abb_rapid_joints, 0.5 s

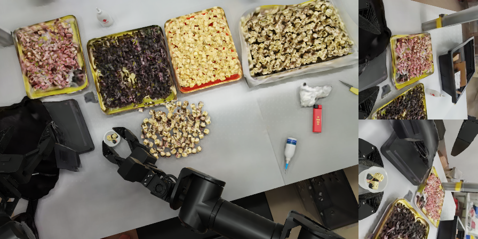R joints -6 -3 54 -72 -9 3 -14, 402 165 24, 73 54 -42, 59 -81 1, 42. L joints 7 7 19 -116 -13 47 -42, 482 326 129, 78 -23 -59, -27 -96 1, 92. Camera 306 -77 861, 10 4 -99, -28 -96 -7
T_ROB_R: MoveAbsJ [-6.2,-2.8,53.6,-72.1,-9.3,3.4,-14.5], vmax, fine, tool0;
T_ROB_R: g_MoveTo 41.8;
T_ROB_L: MoveAbsJ [7.4,6.6,18.5,-116.1,-13.0,47.1,-41.9], vmax, fine, tool0;
T_ROB_L: g_MoveTo 92.4;

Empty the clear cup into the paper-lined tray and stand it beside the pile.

T_ROB_R: MoveAbsJ [-7.6,-9.6,55.9,-87.6,-15.6,14.0,-17.9], vmax, fine, tool0;
T_ROB_R: g_MoveTo 33.9;
